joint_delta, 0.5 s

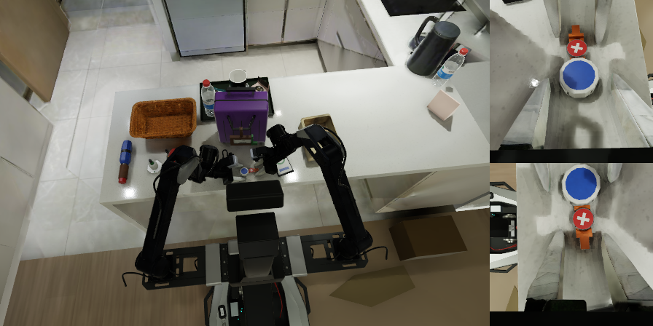R joints 25 140 -79 11 32 -62, 362 -52 13, -2 61 -79, 100 3 0, 35. L joints -27 144 -58 -39 -46 42, 357 17 13, 7 -86 -51, -100 -9 0, 58. Camera -141 27 1065, 46 -3 -89, -10 -100 -2

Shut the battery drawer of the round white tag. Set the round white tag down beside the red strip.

R482513455568514441465 L488517484483505484461
